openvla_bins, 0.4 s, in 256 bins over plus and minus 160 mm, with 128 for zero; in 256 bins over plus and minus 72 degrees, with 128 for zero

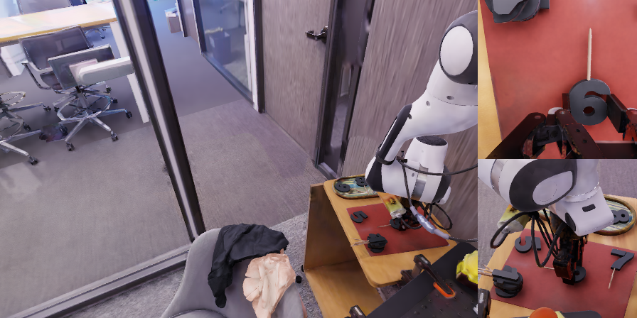R 534 213 952, 11 76 64, -6 -64 77, 43. Camera 839, -10 -76 -64

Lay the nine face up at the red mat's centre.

129 130 130 128 127 129 226
